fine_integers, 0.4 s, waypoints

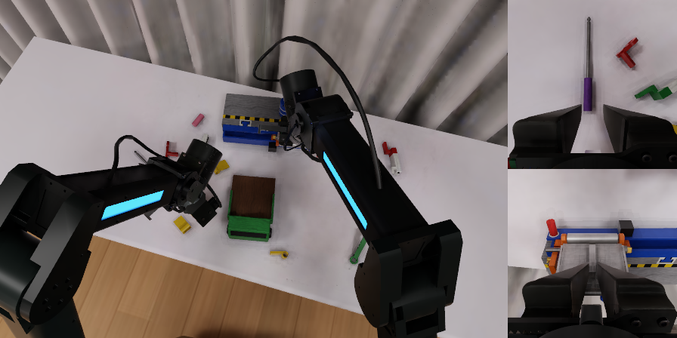R 518 -21 108, 40 4 -92, -10 100 0, 8. L 372 236 45, 28 40 -87, 84 -54 3, 24. Camera 149 6 763, 38 7 -92, 20 -98 0
51778,-2054,10818,-1337,27272,269,805,37244,23607,4513,-24853,-13772,-6705,2401

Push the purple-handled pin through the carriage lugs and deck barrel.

51774,-2056,10821,-1315,27281,260,0,36571,23580,3945,-24924,-13645,-6243,2450
